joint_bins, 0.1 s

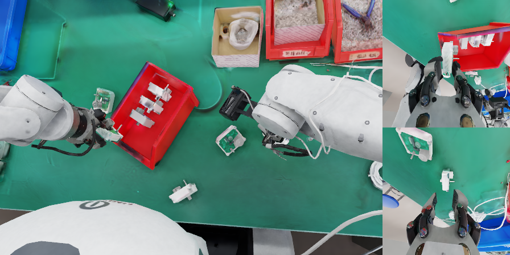R joints 13 -31 -32 -120 -12 4 63, 306 -223 112, 2 6 -100, 86 -51 -1, 39. L joints -43 -51 54 -130 -141 33 36, 287 184 189, 7 0 -100, 79 -61 6, 21. Camera 151 -200 850, 21 24 -95, 5 -97 -23

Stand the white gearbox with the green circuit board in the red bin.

127 128 128 128 127 128 127 83 128 127 127 127 123 123 132 0
